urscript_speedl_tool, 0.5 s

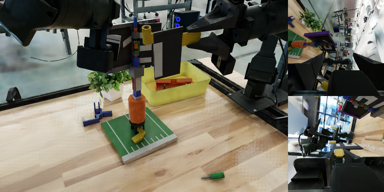R 83 117 358, -96 13 -26, 7 97 23, 23. L -43 83 389, 29 27 92, 14 -96 24, 76. Camera 452, 0 55 83, 100 0 0

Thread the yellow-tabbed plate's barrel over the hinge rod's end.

speedl(in_tool([0.176, 0.013, -0.024, 0.16, 0.76, 0.42]), a=5) # right
rq_move(255) # right
speedl(in_tool([0.001, 0.001, 0.000, -0.01, 0.01, 0.00]), a=5) # left
rq_move(9) # left
